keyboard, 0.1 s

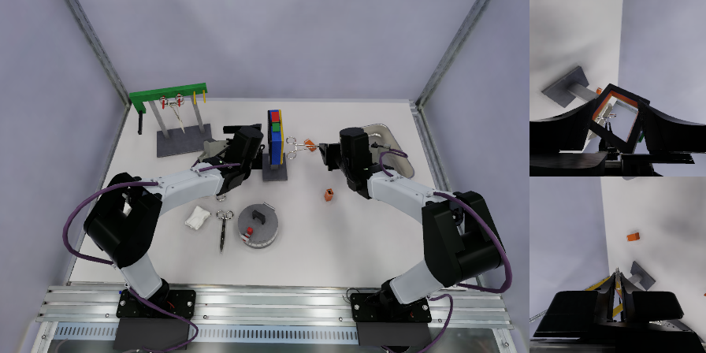R 175 719 541, -5 55 83, 6 83 -55, 9. L -29 691 548, 2 48 88, -2 -88 48, 82. Camera 854, -1 85 52, 100 1 0

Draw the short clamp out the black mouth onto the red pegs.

R> r1 x9 L> x1
